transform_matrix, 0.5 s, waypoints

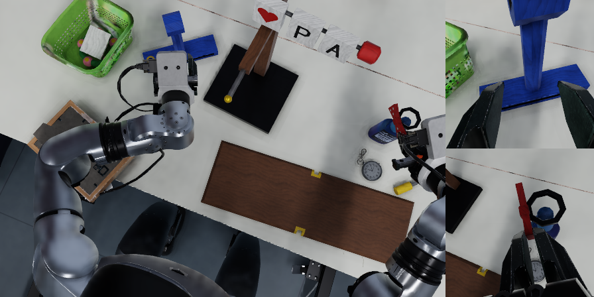R 386 -259 158, 60 44 -67, 59 -81 0, 6. L 395 165 85, 82 40 -42, 42 -91 -5, 46. Camera 133 -37 833, 18 7 -98, 37 -93 0
right matrix: 0.542 0.588 0.601 0.386 0.395 -0.809 0.436 -0.259 0.742 0.001 -0.670 0.158; gripper: 0.006
left matrix: 0.398 0.421 0.815 0.395 0.134 -0.906 0.402 0.165 0.908 -0.050 -0.417 0.085; gripper: 0.046

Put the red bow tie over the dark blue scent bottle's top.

right matrix: 0.539 0.586 0.605 0.385 0.392 -0.810 0.436 -0.258 0.745 0.002 -0.667 0.157; gripper: 0.000
left matrix: 0.335 0.461 0.822 0.402 0.174 -0.887 0.427 0.162 0.926 0.000 -0.378 0.093; gripper: 0.045
